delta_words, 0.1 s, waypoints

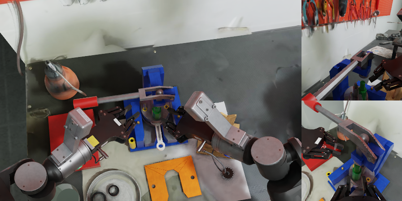R 44 766 258, -71 51 49, 57 1 82, 23. L -47 755 263, 70 27 66, 69 -1 -73, 19. Camera 918, 0 93 36, 100 0 0

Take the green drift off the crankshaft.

R right 0 tipaway 0 close 1 L right 8 down 32 away 14 tipaway 1 tipright 2 open 1
